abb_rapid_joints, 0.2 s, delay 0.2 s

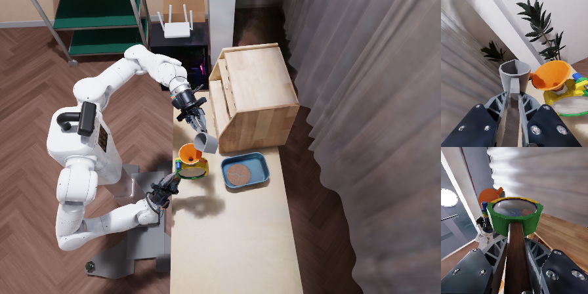R joints -119 -66 76 -106 88 -7 58, 327 -101 251, 66 42 62, 68 1 -73, 24. L joints 11 -38 -33 -109 -42 21 -38, 459 -27 506, 38 -88 -28, -75 -12 -65, 14. Camera 472 -586 1431, 5 46 -89, 100 -9 1
T_ROB_R: MoveAbsJ [-119.1,-66.1,75.8,-105.6,88.4,-6.8,58.2], vmax, fine, tool0;
T_ROB_R: g_MoveTo 23.9;
T_ROB_L: MoveAbsJ [10.6,-37.8,-33.1,-109.1,-42.3,20.9,-38.4], vmax, fine, tool0;
T_ROB_L: g_MoveTo 13.9;

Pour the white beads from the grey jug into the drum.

T_ROB_R: g_MoveTo 0.0;
T_ROB_L: MoveAbsJ [10.1,-38.2,-33.1,-109.5,-41.5,20.0,-38.9], vmax, fine, tool0;
T_ROB_L: g_MoveTo 0.0;
